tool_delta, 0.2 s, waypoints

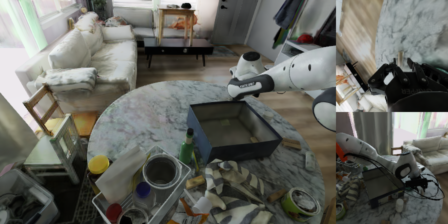R 446 540 836, 23 89 40, -45 46 -76, 45. Camera 585, 3 63 78, 100 -5 0

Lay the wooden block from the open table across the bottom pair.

R499499514500501501499
